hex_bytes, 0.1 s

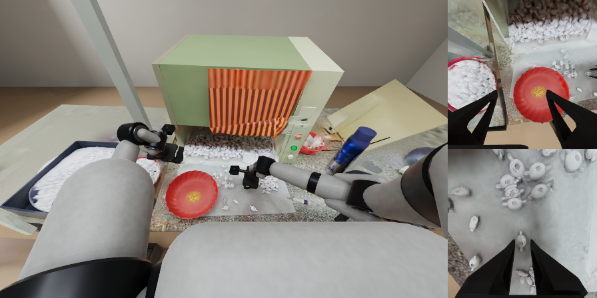R 115 671 395, -19 98 6, 26 -1 97, 28. L -222 481 417, 7 90 42, 99 0 -17, 89. Base. Camera 699, 0 72 70, 100 0 0

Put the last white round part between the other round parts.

8027F882B800800800ADD80080080080080080000F800800800
